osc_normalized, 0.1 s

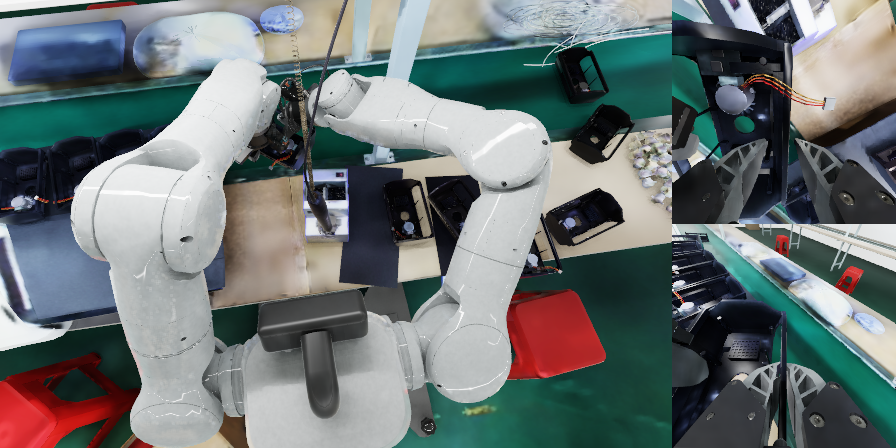R 579 31 260, 50 55 -67, 79 -60 9, 6. L 494 97 254, 18 10 -98, -80 60 -9, 33. Camera 36 -24 965, 32 -5 -95, -14 -99 0

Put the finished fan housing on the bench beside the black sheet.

[-0.038, -0.050, -0.001, 0.012, 0.005, -0.011, 1.00, -0.002, 0.009, 0.096, 0.000, 0.000, 0.000, 0.15]
